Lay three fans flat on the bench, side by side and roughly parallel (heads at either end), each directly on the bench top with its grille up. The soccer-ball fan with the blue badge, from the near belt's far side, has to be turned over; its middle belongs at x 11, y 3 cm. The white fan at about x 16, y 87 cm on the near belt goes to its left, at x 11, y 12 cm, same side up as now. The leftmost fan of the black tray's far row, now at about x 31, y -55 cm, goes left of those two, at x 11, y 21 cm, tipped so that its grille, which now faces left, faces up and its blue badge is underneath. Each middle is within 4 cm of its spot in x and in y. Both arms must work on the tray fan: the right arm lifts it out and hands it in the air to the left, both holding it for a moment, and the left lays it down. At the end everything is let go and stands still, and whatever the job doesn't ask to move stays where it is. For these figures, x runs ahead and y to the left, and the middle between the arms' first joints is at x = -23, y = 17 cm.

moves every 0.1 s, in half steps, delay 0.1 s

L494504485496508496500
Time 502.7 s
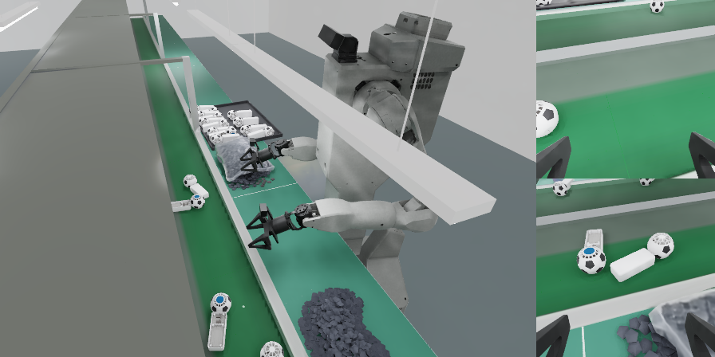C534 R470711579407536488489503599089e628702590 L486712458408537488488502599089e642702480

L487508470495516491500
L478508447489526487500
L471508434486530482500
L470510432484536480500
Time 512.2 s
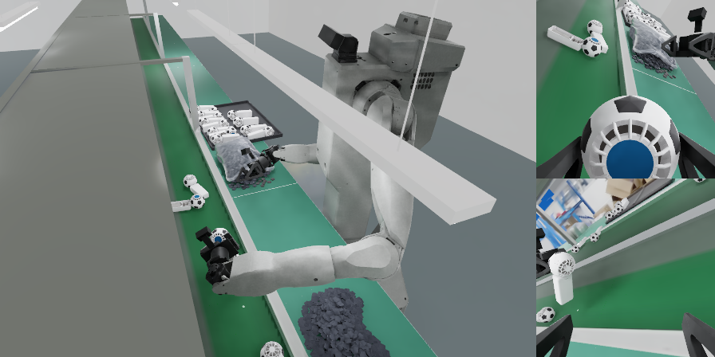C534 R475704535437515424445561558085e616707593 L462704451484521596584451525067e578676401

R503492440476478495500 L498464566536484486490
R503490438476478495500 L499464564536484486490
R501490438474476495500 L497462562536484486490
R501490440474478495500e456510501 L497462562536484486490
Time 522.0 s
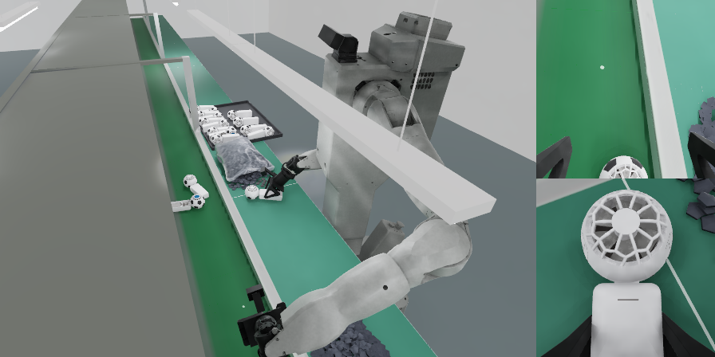C534 R499740558436576501503502600048e632699606 L502716381490570571595485528087e603644379

R502504504502500500513 L516508427473518507500
R502504500 L520510432473520505500
R494478499501500508500e511496491 L522514434473520505500
R490456501502500516500e515494494 L519512440475518505500
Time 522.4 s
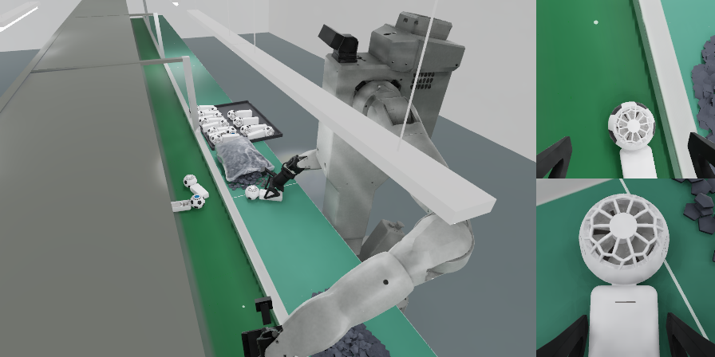C534 R499740559435576502503500600060e632699606 L506719367496582557598494517087e602639378

R494462501500502514500 L513506459483510504500
R496468500499502510500 L509506471490506503500
R494470499499500510500 L513506475492506501500
R492466499501500512500 L510508479492506501500e498484496
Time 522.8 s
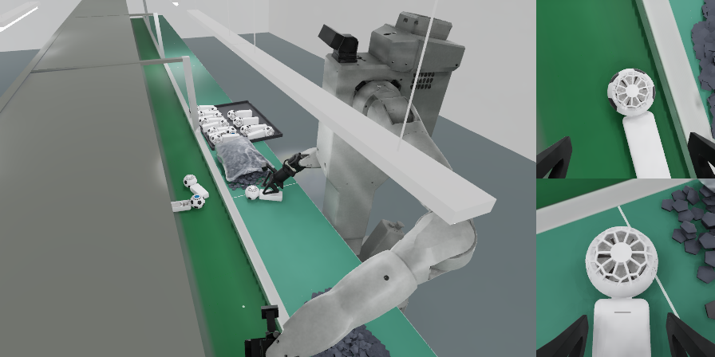C534 R497733559429570503504500600060e634698606 L507720360497588548600499510087e602636377

R494472499501500510500 L510506481492506499500
R496480500501498508500e511496491 L506502481492504499500
R498482502501500506500e513496489 L496494483496502504500
R500486502499502506500 L502498486496504502500
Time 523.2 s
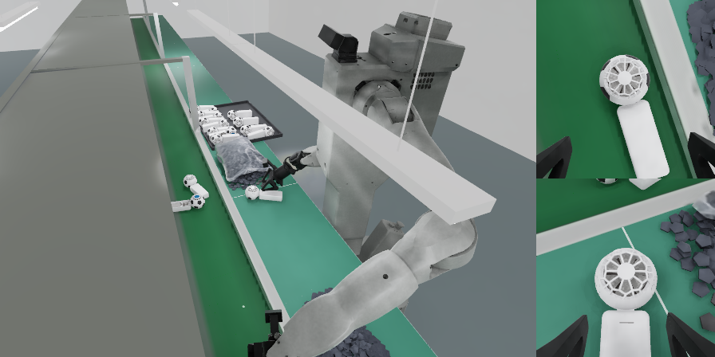C534 R496728559424565503503499600060e634697606 L509721357498590544600499506087e602635376

R496484502499502506500 L506502487494504501500
R496484502499500506500 L503500488496502502500
R498486500 L505500489496502500500
R500492500e507498491 L505502493
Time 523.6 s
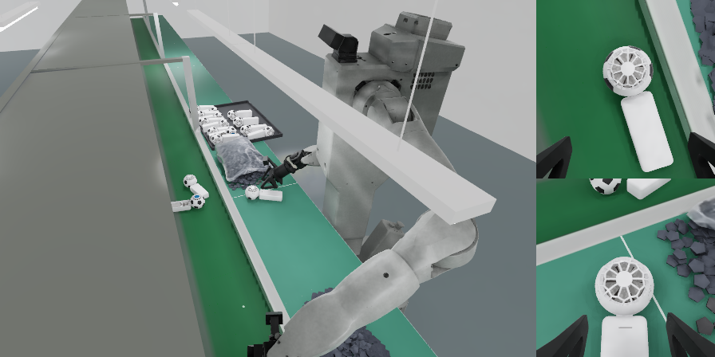C534 R495725559422562503504500600060e635697606 L509721355497591542600501505087e602634376

Re507498491 L502502496
hold
hold
hold
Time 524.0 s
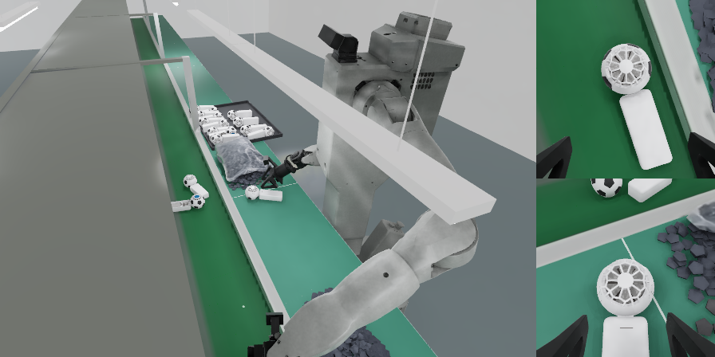C534 R496724559421562503504500600060e636697605 L509721354498591541600500504087e602634376

hold
L501512510
L500524520
L498536532
L499548544
L500556548
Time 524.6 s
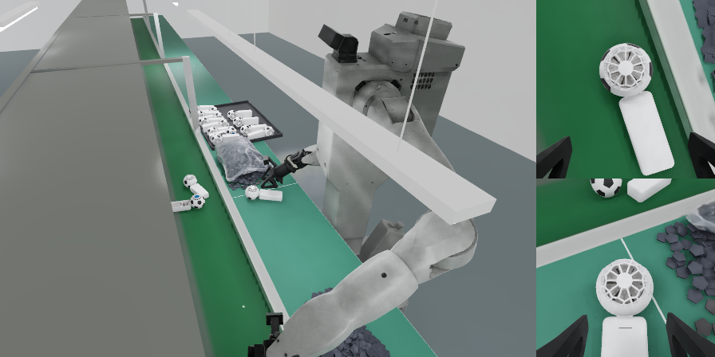C534 R496724559421562503504500600060e636697605 L509726358498592540600500504087e602637377

L501556544
L498552538
L496548536
L493528523
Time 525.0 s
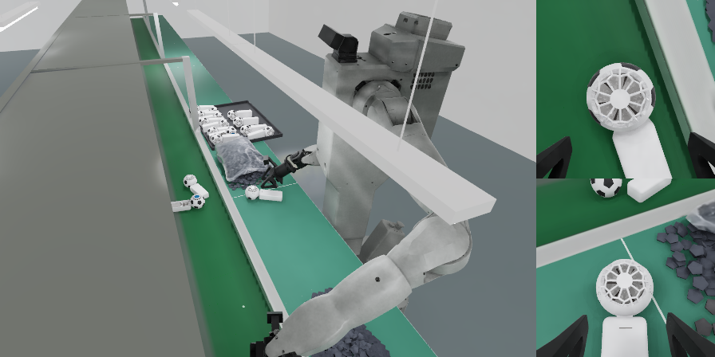C534 R496724559421562503504500600060e636697605 L510736364499592540600499504087e603642379

L494524517
L496528516
L494526515
L496520514
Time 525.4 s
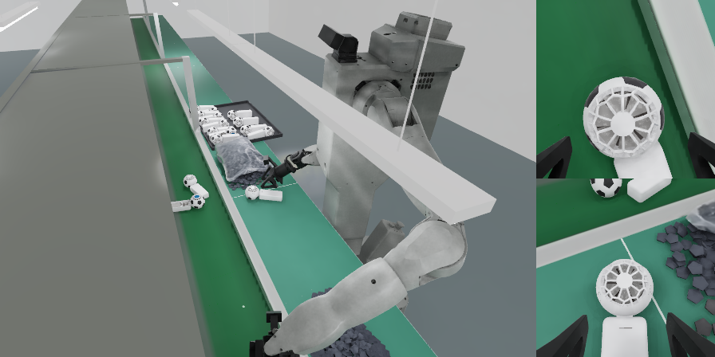C534 R496724559421562503504500600060e636697605 L509741368499591540600500503087e602646380

L499518510
L497514506
L497514506
L497514508
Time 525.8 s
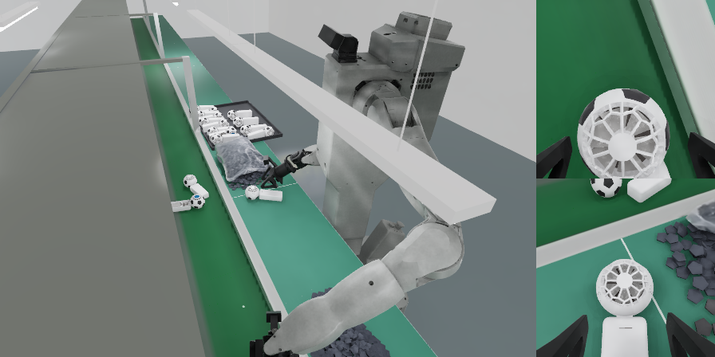C534 R496724559421562503504500600060e636697605 L509744370499591541600500503087e602649381

L497518508
L497518508
L497512508
L497506506500498502460
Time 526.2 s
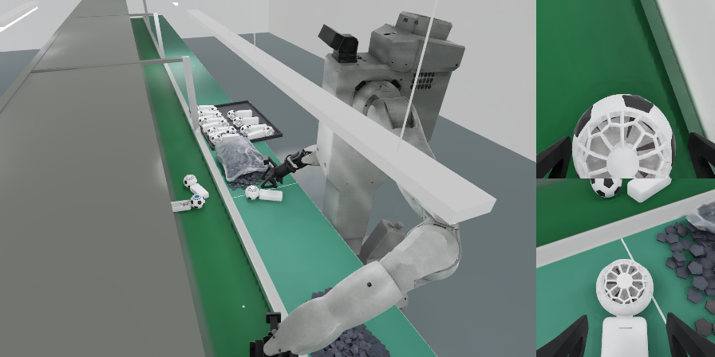C534 R496724559421562503504500600060e636697605 L509747371499591541600500503087e602651382

L498502502500498502460
L500502500500500500460
L504502498500500498460
L502500498500500498460
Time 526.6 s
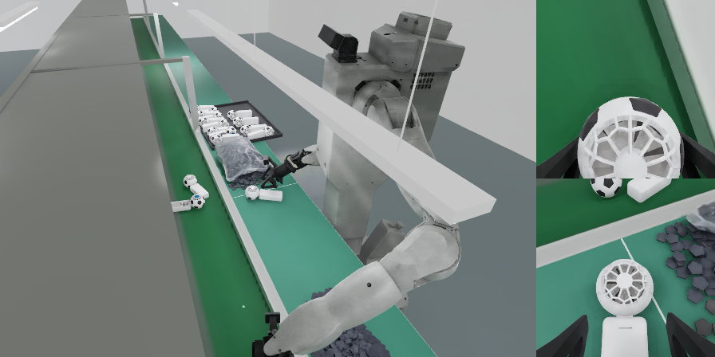C534 R496724559421562503504500600060e636697605 L508747371498591541600501504069e602651382

L500502502500500500460
L500500502
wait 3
R496496514500498502500 L496474504500496500490
R491494527500494502500 L491450509500494500490
R489492541502494500500 L489428511500492500490
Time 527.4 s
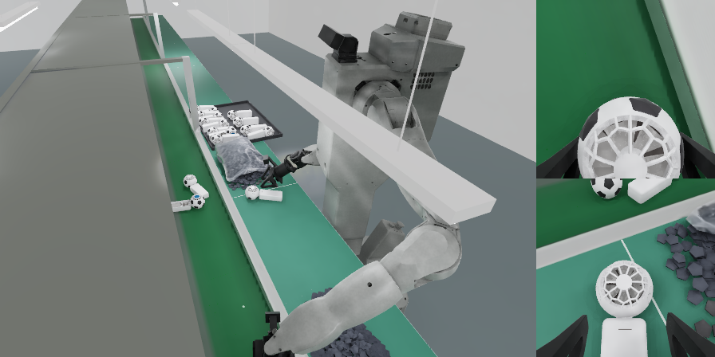C534 R495724560421561502503501600060e636696606 L509746372498591541600500506069e602649382

R489492547502492500500 L485418508500490500490
R492494535500492500500 L489434507500492500490
R491496541502492498500 L492448519500488498490
R489494547502490498500 L492454537500484498490
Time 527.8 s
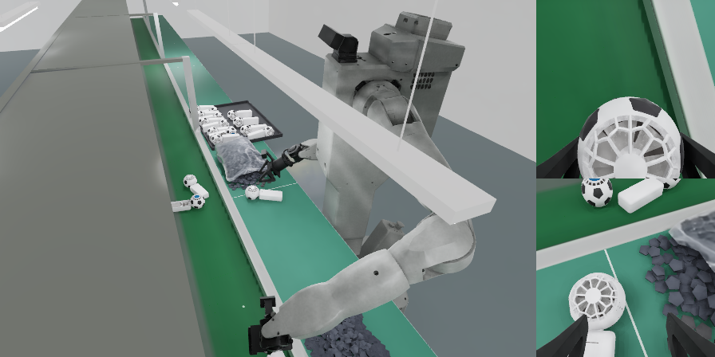C534 R492722569420560499498500600060e634695615 L505732375494591542599501513069e604639378

R485490557502490500500 L493468558502480498490
R485490559502488500500e483476581 L491476559502480498490
R488492555500488500500e483472581 L493488564504478498490
R485490557502488500500 L492496572504476498490
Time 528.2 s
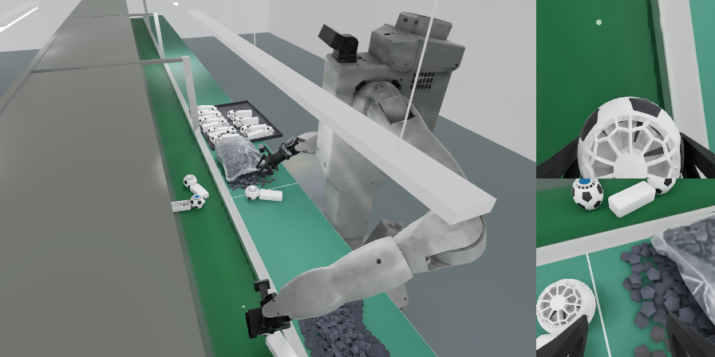C534 R489720579421561493491500600060e632692626 L502726385488590542596500528069e606630375

R485490559502490500500 L496500574504476496490
R486492555502490500500 L492498574504476498490
R486492555502490500496 L488494573504476500490
R485494557502490498500 L490494573504478498490e512516503
